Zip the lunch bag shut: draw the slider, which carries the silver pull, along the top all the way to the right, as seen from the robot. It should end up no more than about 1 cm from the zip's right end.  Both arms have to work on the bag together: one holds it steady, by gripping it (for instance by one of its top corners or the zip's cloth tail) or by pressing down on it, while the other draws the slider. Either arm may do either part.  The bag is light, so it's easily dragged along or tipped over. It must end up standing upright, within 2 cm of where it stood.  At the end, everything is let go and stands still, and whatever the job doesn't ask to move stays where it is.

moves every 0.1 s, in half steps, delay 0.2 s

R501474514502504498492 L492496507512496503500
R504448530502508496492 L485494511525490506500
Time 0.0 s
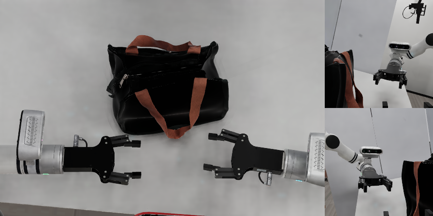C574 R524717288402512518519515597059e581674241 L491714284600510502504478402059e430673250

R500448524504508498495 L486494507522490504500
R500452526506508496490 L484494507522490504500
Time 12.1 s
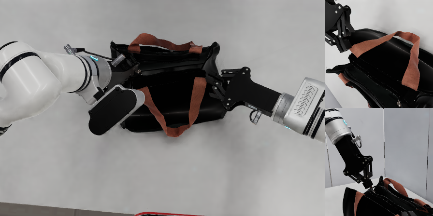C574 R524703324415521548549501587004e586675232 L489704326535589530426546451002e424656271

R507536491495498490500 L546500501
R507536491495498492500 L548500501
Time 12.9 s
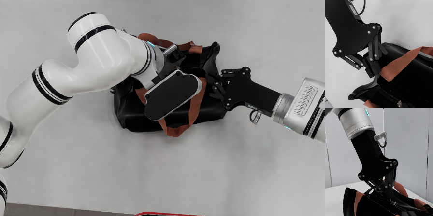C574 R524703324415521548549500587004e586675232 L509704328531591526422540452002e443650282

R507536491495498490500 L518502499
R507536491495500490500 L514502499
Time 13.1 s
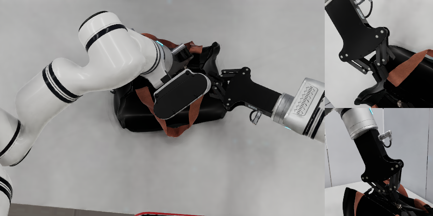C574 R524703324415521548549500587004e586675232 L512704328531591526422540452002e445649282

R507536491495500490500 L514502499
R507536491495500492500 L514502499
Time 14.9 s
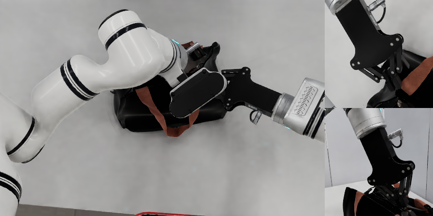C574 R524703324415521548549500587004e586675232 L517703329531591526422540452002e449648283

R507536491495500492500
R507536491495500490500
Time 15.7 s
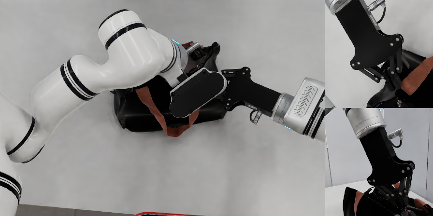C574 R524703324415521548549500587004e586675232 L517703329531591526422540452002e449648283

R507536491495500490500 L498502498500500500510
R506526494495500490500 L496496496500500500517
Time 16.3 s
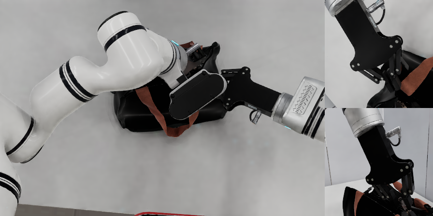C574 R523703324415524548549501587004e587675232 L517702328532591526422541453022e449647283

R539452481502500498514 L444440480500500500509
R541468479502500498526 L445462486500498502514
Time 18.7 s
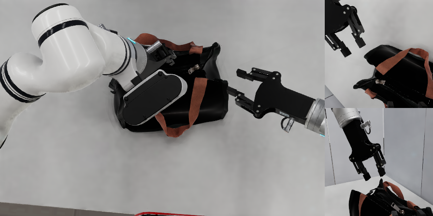C574 R535693317416526548549500587033e597672225 L501688322531591526422540453043e437644284

hold
hold
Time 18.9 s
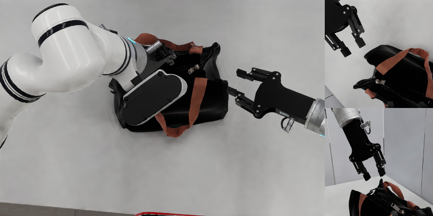C574 R535693317416526547549500587033e597672225 L501688322531591526422540453043e437644284

hold
hold
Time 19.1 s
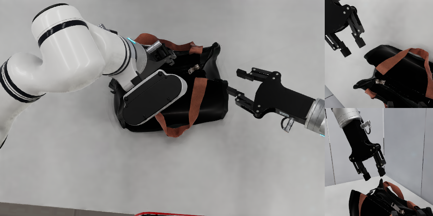C574 R535693317416526547549500587033e597672225 L501688322531591526422540453043e437644284

hold
hold
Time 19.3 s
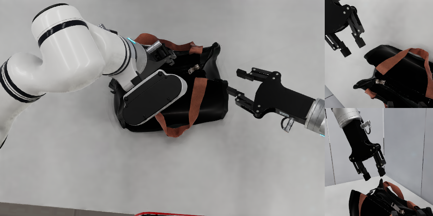C574 R535693317416526547549500587033e597672225 L501688322531591526422540453043e437644284

done
